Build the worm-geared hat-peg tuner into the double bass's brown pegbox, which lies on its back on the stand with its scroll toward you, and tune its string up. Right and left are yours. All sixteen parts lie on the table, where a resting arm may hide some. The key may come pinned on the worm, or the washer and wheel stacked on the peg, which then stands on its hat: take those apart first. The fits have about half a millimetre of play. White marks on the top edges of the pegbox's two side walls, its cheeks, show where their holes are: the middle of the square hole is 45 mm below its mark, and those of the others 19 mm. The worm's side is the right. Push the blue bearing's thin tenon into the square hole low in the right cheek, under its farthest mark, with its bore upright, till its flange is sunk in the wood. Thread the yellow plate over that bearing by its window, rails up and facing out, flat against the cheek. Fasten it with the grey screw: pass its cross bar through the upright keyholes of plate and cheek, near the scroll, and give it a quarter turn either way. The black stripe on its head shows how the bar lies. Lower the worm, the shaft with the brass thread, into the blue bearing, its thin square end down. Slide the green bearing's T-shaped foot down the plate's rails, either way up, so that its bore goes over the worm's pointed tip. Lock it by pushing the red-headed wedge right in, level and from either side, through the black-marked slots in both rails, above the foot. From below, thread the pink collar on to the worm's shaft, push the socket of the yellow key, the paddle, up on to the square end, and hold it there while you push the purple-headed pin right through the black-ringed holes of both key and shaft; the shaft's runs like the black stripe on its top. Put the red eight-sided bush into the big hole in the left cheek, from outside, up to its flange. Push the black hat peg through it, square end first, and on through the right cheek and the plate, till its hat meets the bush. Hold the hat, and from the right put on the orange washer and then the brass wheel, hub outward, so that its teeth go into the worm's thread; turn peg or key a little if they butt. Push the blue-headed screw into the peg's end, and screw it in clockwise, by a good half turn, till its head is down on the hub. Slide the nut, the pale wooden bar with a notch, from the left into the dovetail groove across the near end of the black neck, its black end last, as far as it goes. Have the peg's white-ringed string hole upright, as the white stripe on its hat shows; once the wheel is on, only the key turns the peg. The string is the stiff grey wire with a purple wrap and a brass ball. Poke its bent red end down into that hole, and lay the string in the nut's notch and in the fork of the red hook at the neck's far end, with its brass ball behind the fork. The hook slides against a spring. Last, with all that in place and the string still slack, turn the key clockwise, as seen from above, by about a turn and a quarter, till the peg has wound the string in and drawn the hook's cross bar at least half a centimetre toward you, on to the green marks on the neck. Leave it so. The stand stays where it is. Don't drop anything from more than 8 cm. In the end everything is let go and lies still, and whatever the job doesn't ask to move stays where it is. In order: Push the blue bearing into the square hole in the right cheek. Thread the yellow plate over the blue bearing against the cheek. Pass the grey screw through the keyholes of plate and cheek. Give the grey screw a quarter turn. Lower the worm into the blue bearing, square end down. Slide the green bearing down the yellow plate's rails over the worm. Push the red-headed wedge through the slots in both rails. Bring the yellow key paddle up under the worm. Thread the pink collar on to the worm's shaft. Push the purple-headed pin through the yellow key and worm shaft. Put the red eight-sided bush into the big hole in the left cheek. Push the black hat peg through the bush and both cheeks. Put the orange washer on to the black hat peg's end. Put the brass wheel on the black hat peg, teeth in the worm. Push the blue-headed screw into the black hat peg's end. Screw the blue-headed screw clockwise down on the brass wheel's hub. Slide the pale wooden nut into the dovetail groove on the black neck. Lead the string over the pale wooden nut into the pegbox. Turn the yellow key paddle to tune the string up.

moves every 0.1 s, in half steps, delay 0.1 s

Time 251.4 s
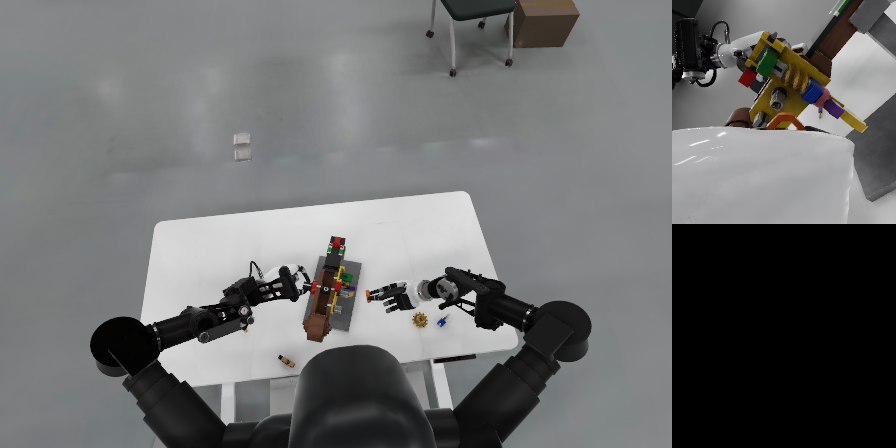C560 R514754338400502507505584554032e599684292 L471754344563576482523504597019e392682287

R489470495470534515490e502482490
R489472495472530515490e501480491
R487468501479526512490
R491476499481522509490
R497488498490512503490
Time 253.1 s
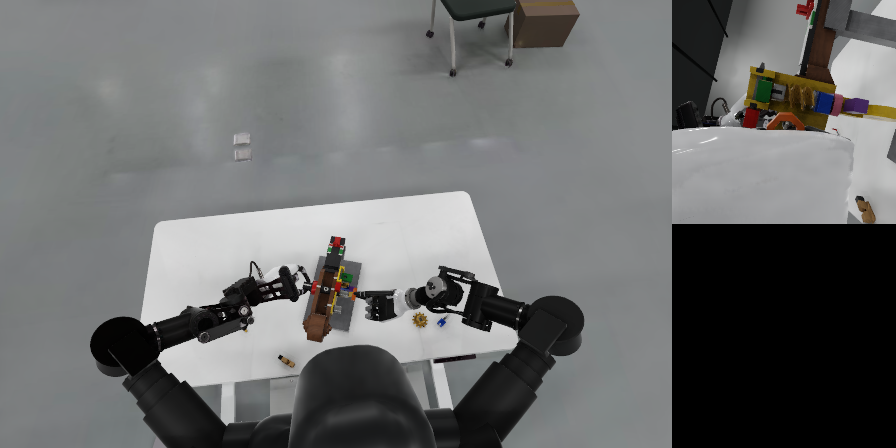C560 R505752338409496541504598520032e596684295 L471754344563576482523504597019e392682287

R492506501
R496504499
hold
hold
hold
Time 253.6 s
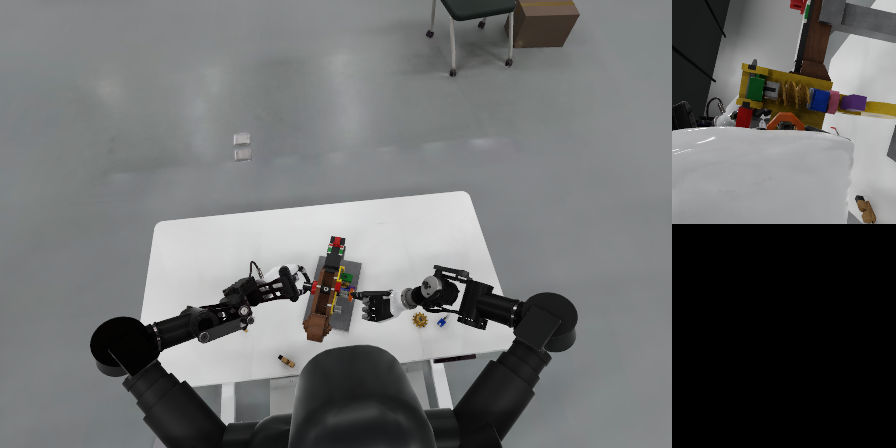C560 R503753338409496541505598519032e594685298 L471754344563576482523504597019e392682287

R489502502
R477504505
R469504505
R465502507
R471502506
R475502504
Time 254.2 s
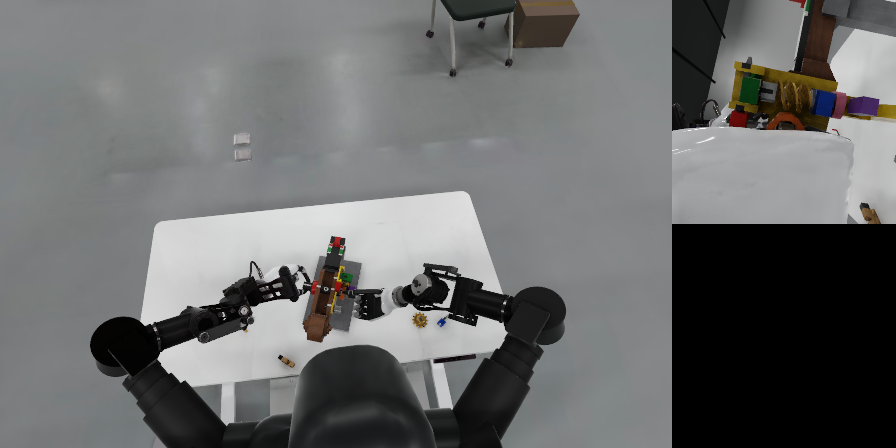C560 R497753340409497541505598518032e591686301 L471754344563576482523504597019e392682287

R486500502
hold
hold
hold
R502500501500500500520
R502500501500500500520
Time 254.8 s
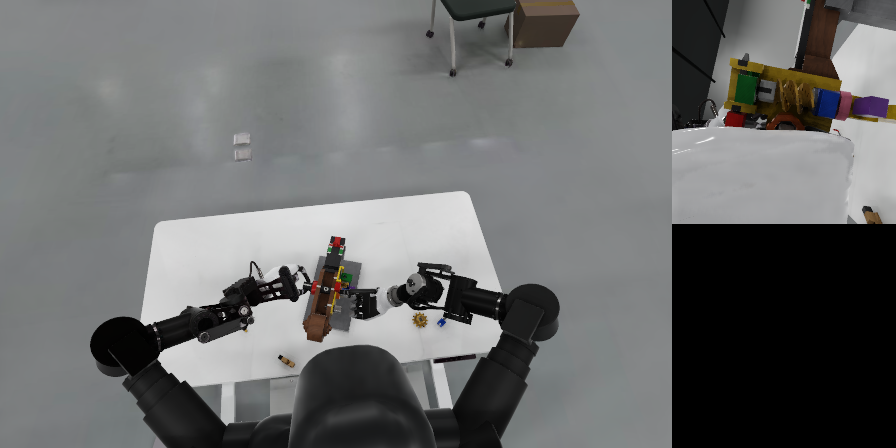C560 R495753340409497541505598518032e589686302 L471754344563576482523504597019e392682287

R502500501500500500514
R500500500500500500505
hold
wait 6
R530504489503498500500
R559506478506498499500
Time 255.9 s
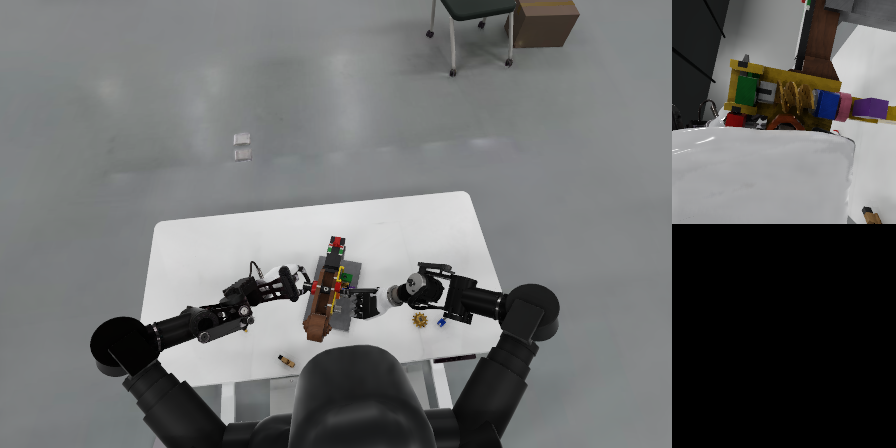C560 R496754340409496540505598519043e590686302 L471754344563576482523504597019e392682287

R572518482523490495500
R572532492542482488500
R567540496550478484500
R564540496554476482500
R561540497553476481496
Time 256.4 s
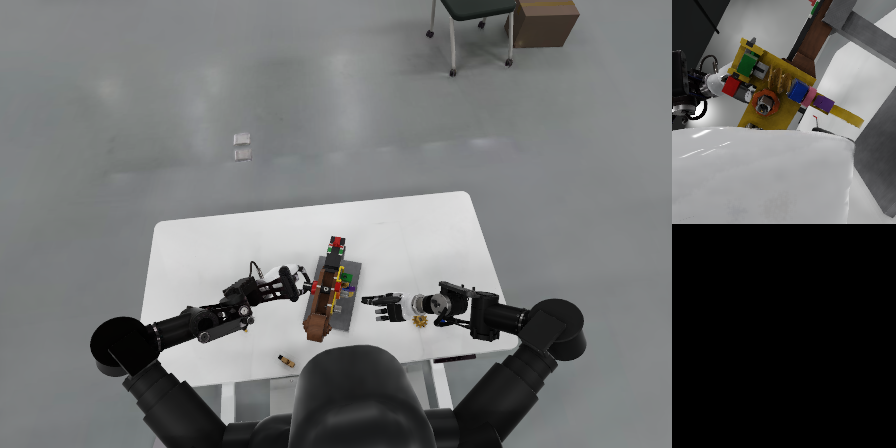C560 R513761337403496523509585552043e598686294 L471754344563576482523504597019e392682287

R561542497551476480500
R561542497551474477500
R562542495550474474500
R563544498548472470500
R562544499546472469500
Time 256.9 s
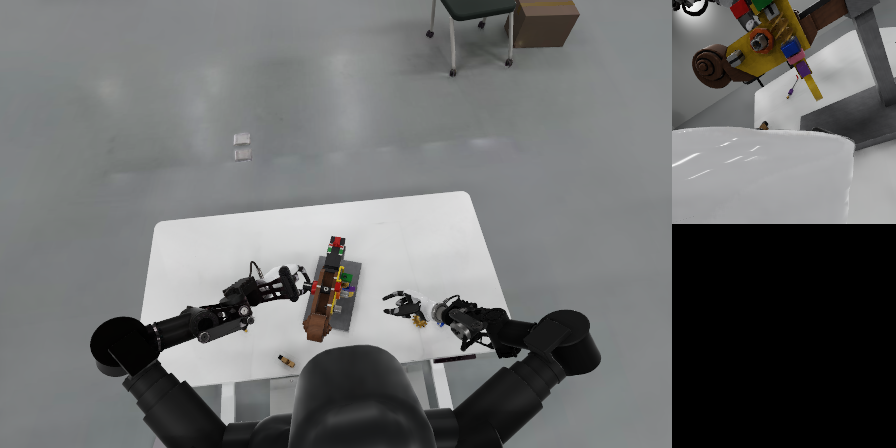C560 R528772336401513498505547588043e603688289 L471754344563576482523504597019e392682287

R560542501544470465494
R563544498541470463494
R559540500538468460495
R559540500534468458500
R552536502532466459500
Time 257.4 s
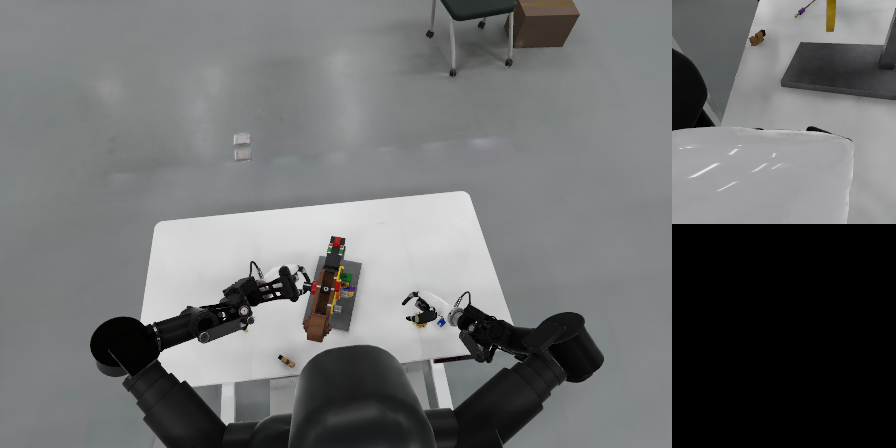C560 R545784335416550482485511598037e603689288 L471754344563576482523504597019e392682287

R549534503527468458500e498504503
R543528506523470460500e499502502
R544530500518476464500
R534524500512478469500
R522516503510480475500
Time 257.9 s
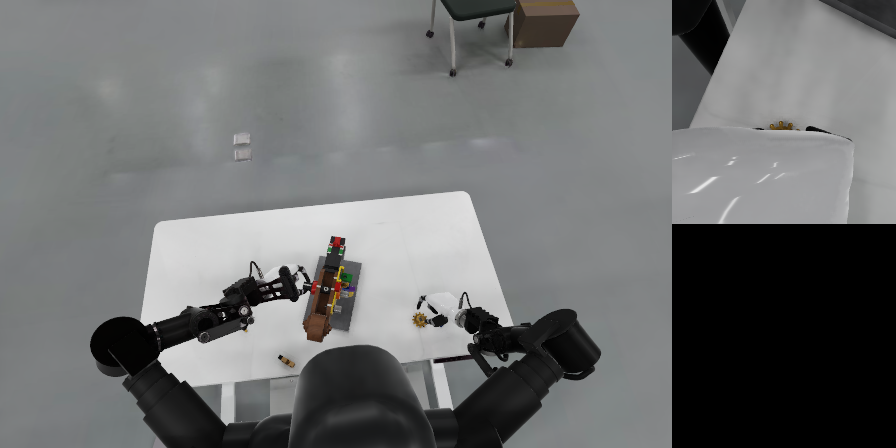C560 R557792334446581476460501592036e602689290 L471754344563576482523504597019e392682287

R510506507506488487500e500504500
Re506504495
R505504496
R503504495
hold
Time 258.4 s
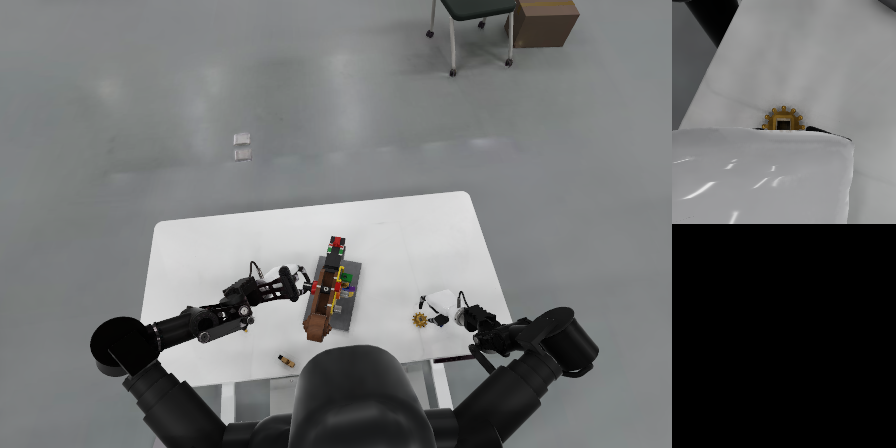C560 R559794335455586476453501588036e601689291 L471754344563576482523504597019e392682287

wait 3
R497514498
R493530495
R492536494
R493536493e503536500
R493528495e507532493
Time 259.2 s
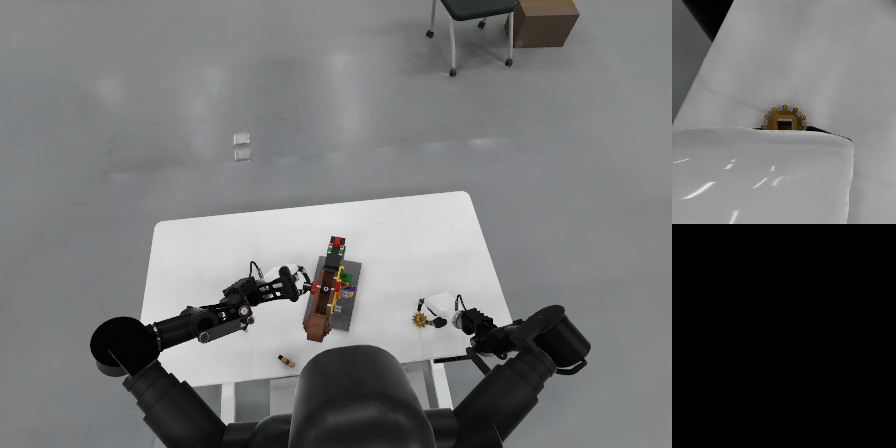C560 R558798335454586476453500588036e600693293 L471754344563576482523504597019e392682287

R505530486
R501516491
R497504498
R497500500500500500466
R497500500500500500466
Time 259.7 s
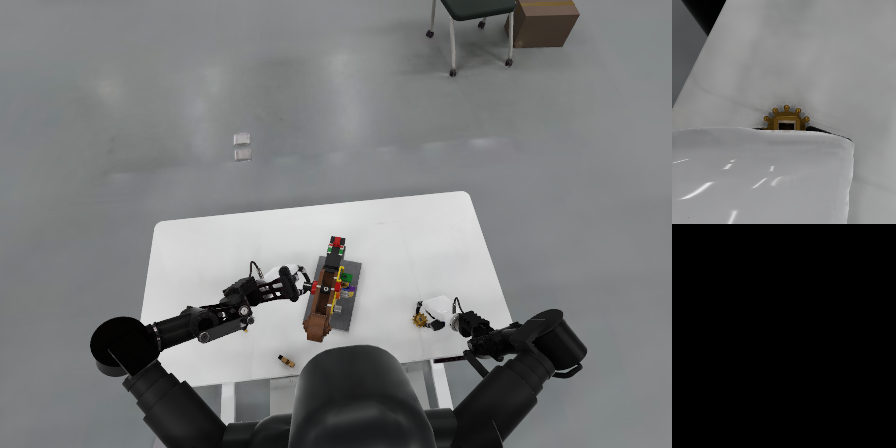C560 R558803334455586476454501589036e601697292 L471754344563576482523504597019e392682287

R497500500500500500481
R497500500500500500481
R497500500500500500481
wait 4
R500472500499502502490
R502444501498504503490
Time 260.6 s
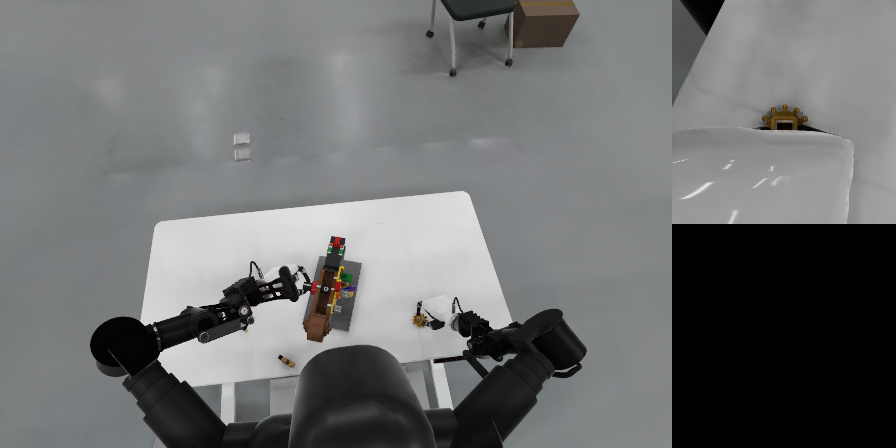C560 R557802334455586475454502589022e601696292 L471754344563576482523504597019e392682287

R494436513490520510490
R480442515480534518490
R470450511475534522490
R473458508475532522490e511488481
R475464507478526521490e510492483
